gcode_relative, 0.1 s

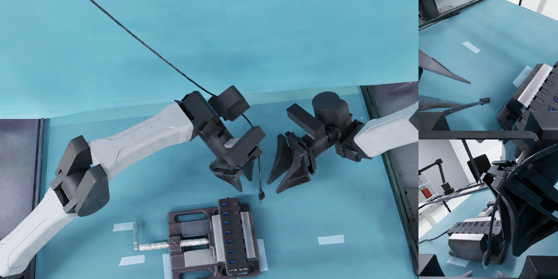R 133 -143 63, -47 88 -10, 83 40 -40, 31. L 151 -70 54, -64 -52 -56, -65 76 4, 32. Camera -150 45 963, 42 -5 -91, -12 -99 0

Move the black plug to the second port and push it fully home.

T1 G91 G1 X-1.9 Y4.5 Z0.1 A0.2 B-0.1 C0.8 S26.3
T2 G91 G1 X0.0 Y0.0 Z0.3 A0.0 B0.0 C0.0 S32.9
